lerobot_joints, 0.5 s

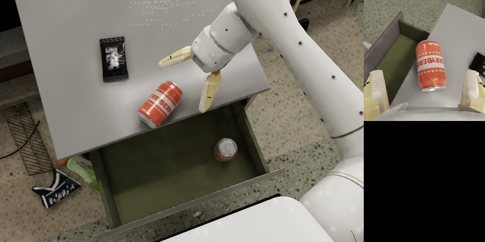R joints -12 22 33 58 29 97 -92, 479 -77 116, -19 67 -72, 91 40 13, 124. Camera 245 6 830, 22 -8 -97, -34 -94 0
{"j1.pos": -11.7, "j2.pos": 21.6, "j3.pos": 33.0, "j4.pos": 57.5, "j5.pos": 28.6, "j6.pos": 97.3, "j7.pos": -91.8, "grip.pos": 74}

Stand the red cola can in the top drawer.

{"j1.pos": -9.2, "j2.pos": 25.1, "j3.pos": 33.8, "j4.pos": 58.5, "j5.pos": 28.4, "j6.pos": 95.7, "j7.pos": -91.9, "grip.pos": 75}
